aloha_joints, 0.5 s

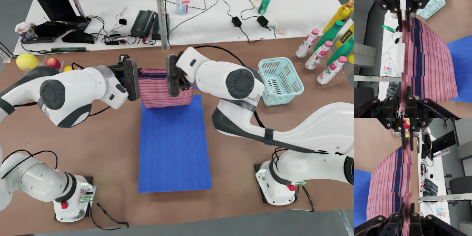R joints 28 -32 30 -130 -16 148 -29, 310 -40 541, 68 39 -62, 68 -1 74, 11. L joints -32 -41 -23 -139 7 150 42, 313 96 541, 66 -42 -62, -68 2 -74, 11. Camera -193 -24 1134, 45 -1 -89, -7 -100 -2
[-0.564, -0.713, -0.407, -2.432, 0.117, 2.618, 0.735, 0.13, 0.485, -0.550, 0.517, -2.269, -0.280, 2.576, -0.509, 0.13]

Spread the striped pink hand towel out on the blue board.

[-0.604, -0.939, -0.622, -2.720, 0.121, 2.725, 0.512, 0.00, 0.481, -0.740, 0.727, -2.530, -0.334, 2.693, -0.246, 0.00]
